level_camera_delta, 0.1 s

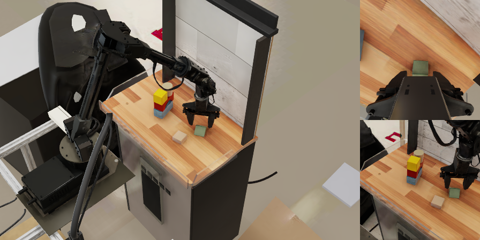R 59 940 872, 2 100 1, 98 -2 -20, 46. Camera 980, 0 73 68, 100 0 0

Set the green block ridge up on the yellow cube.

R500514498498500502501
